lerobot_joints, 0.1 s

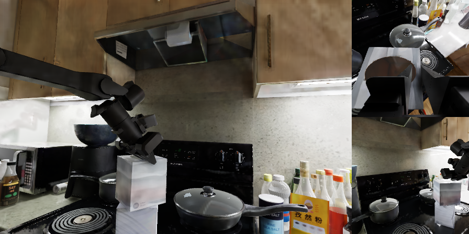R joints -23 90 88 -48 12 13, 374 -197 255, 50 -44 -75, -65 -76 1, 16. Camera -122 -371 340, 98 20 8, 20 -98 3
{"j1.pos": -22.9, "j2.pos": 90.4, "j3.pos": 88.5, "j4.pos": -47.8, "j5.pos": 12.1, "j6.pos": 13.2, "grip.pos": 19}

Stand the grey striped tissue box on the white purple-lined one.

{"j1.pos": -22.9, "j2.pos": 90.4, "j3.pos": 88.2, "j4.pos": -47.5, "j5.pos": 12.3, "j6.pos": 13.4, "grip.pos": 18}
